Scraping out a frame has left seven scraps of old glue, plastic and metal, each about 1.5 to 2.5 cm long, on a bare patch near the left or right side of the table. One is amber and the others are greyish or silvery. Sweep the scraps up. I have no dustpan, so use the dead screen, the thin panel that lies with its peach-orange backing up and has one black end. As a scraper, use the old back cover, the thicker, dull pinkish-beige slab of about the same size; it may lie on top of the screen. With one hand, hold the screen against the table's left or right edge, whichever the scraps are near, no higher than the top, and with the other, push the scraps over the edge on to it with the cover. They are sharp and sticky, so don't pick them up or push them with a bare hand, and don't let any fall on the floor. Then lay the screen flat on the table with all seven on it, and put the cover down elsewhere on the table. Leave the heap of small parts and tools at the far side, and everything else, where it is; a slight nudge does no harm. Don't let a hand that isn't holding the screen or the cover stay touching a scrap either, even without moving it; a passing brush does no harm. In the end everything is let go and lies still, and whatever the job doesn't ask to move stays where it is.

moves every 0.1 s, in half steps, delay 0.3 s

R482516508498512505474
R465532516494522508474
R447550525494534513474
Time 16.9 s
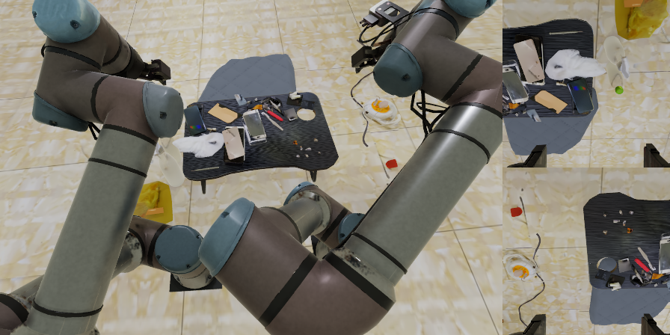C561 R571624391498587549400501494087 L427626381497587549400501492088

R436562530491542516490
R411584543488558521486
R389604553485570524500
R371622561483582529500
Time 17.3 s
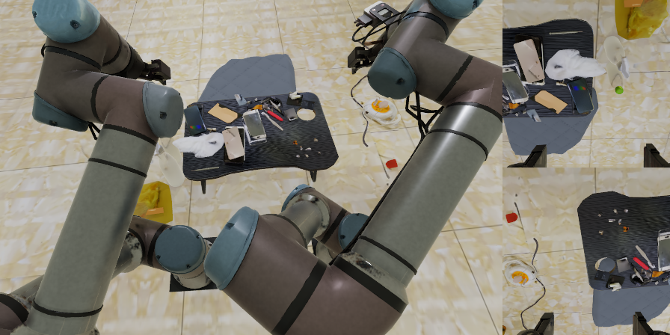C561 R568627392499588548400498502068 L427626381497587549400501492088

R356634567481590532500
R348640569480596534500
R345644571480598534500
R342646569480600534500
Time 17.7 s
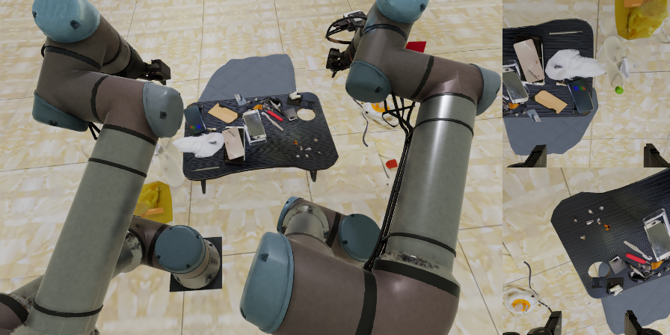C561 R558637397502590543404490524061 L427626381497587549400501492088

R342646569480600534500
R340646570480600534500
R341644572480600534500
R341646572478600535500
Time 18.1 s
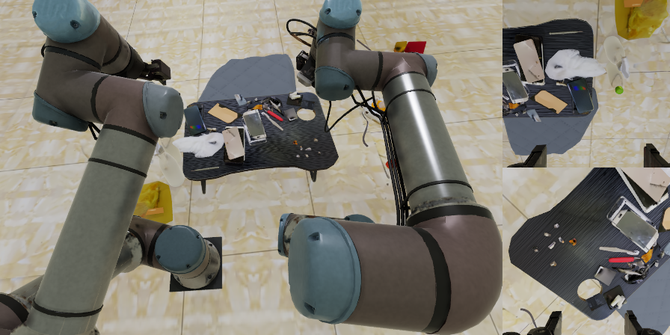C561 R538656407504595532427480565061 L427626381497587549400501492088

R341646572478598535500
R341646572478598535500
R341646572478598535500
R341644572478598535500
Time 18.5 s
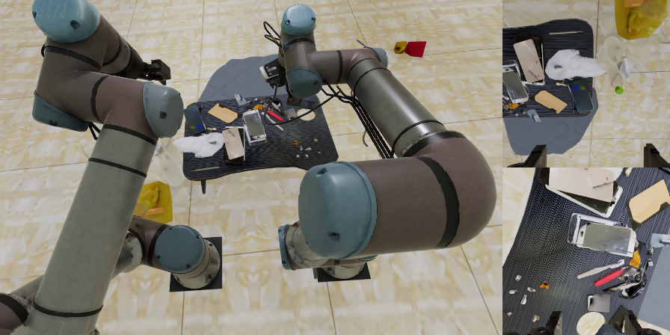C561 R519674416501597523463479591061 L427626381497587549400501492088

R343644571478598535500
R361626563481586532500
R379610554484576527500
R397592546487564524500
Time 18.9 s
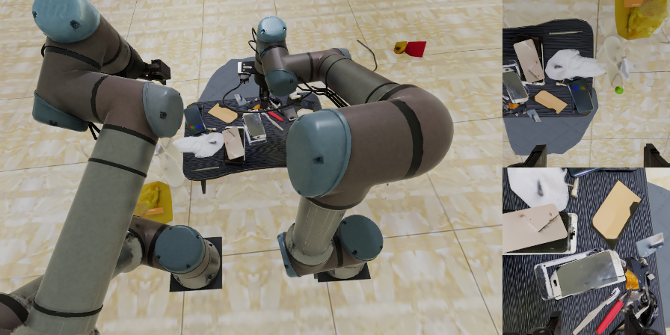C561 R500691425494599515506485599061 L427626381497587549400501492088

R410580540488556519500
R436558529492538513500
R458538519494526508500
R476522510498514505500
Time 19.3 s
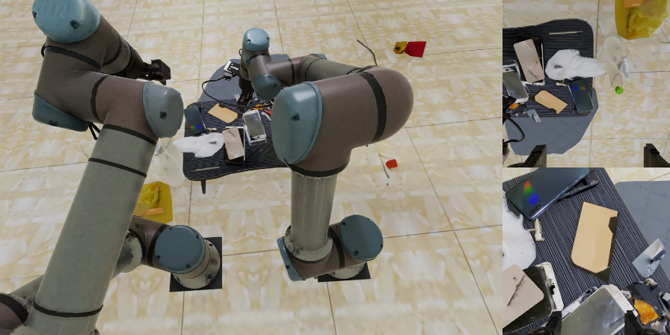C561 R485705432487598511540495592061 L427626381497587549400501492088

R487510506499506503500
R492506503
R494502502
hold
